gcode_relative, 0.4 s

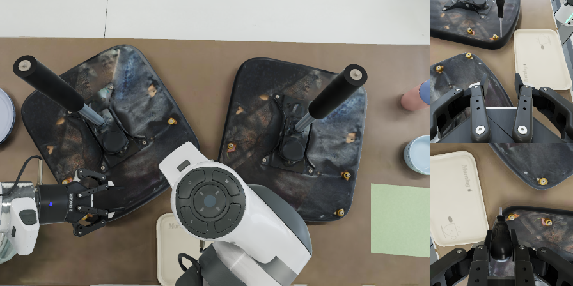R 434 22 260, -1 2 -100, 100 -8 -1, 26. L 418 224 233, 5 -73 -68, -100 -7 0, 45. Camera 450 15 874, 15 -1 -99, 1 -100 1

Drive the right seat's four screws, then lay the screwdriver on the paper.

T1 G91 G1 X0.0 Y0.0 Z0.0 A0.0 B0.0 C0.0 S0.0
T2 G91 G1 X0.4 Y0.3 Z0.0 A0.0 B0.0 C0.0 S44.6
